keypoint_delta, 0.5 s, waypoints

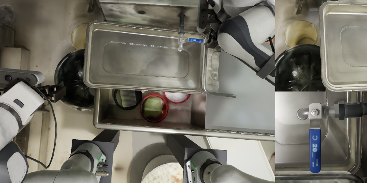R 294 727 284, 0 100 0, 10 0 100, 87. L -292 559 61, 2 88 47, 100 2 -10, 88. Camera 1222, 0 100 5, 100 0 0

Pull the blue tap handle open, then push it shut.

R490569498502501540497501462
